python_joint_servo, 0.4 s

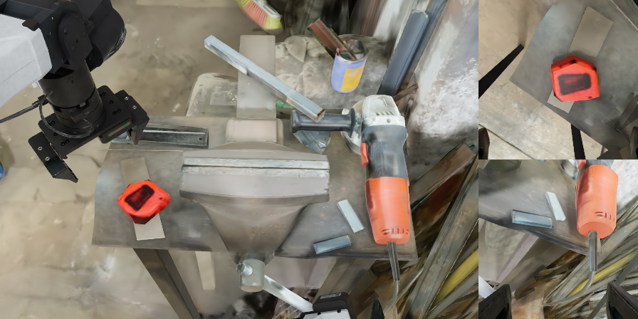R joints 78 86 27 -16 65 39, 194 -125 71, 91 -7 -41, 16 -84 51, 67. L joints -9 104 94 -80 0 -58, 332 257 159, 1 -1 -100, 76 -65 1, 98. Camera 3 -2 716, 54 9 -84, 17 -98 0
right.servo_j([1.364, 1.496, 0.478, -0.274, 1.131, 0.673])
right.gripper.move(0.067)
left.servo_j([-0.152, 1.813, 1.646, -1.397, 0.006, -1.016])
left.gripper.move(0.098)

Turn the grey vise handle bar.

right.servo_j([1.404, 2.440, 0.461, 0.922, 1.348, 0.268])
right.gripper.move(0.054)
left.servo_j([-0.216, 1.928, 1.541, -1.217, 0.061, -1.221])
